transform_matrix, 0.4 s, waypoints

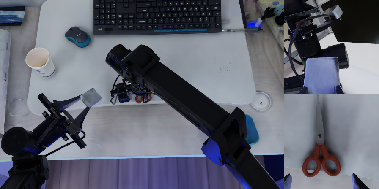R 373 58 34, 15 1 -99, 18 -98 1, 69. L 301 195 165, 64 -77 6, 71 62 34, 29. Camera 2 1 864, 41 7 -91, -1 -100 -8
right matrix: 0.971 0.181 0.155 0.373 0.181 -0.983 0.014 0.058 0.155 0.014 -0.988 0.034; gripper: 0.069
left matrix: 0.292 0.711 0.640 0.301 0.176 0.618 -0.766 0.195 -0.940 0.337 0.056 0.165; gripper: 0.029

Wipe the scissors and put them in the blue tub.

right matrix: 0.971 0.181 0.157 0.371 0.180 -0.983 0.017 0.058 0.157 0.011 -0.987 0.012; gripper: 0.070
left matrix: 0.293 0.709 0.642 0.300 0.176 0.620 -0.765 0.194 -0.940 0.337 0.057 0.165; gripper: 0.000
